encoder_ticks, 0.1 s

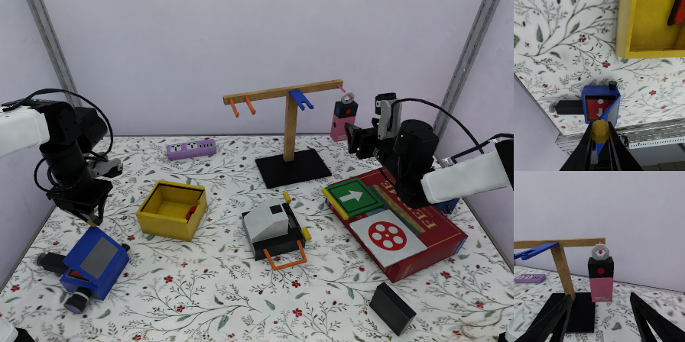R joints 17 110 56 54 0 1, 520 -242 206, 96 29 0, 29 -96 -1, 73. L joints -9 94 78 -75 0 4, 282 353 131, -1 1 -100, -23 -97 -1, 20. Camera -166 0 647, 76 2 -65, 1 -100 -1
2239,3299,2683,2663,2047,2059,73,1942,3116,2937,1192,2045,2092,20

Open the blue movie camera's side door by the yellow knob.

2239,3299,2682,2663,2047,2059,74,1924,3102,2937,1177,2057,2065,17
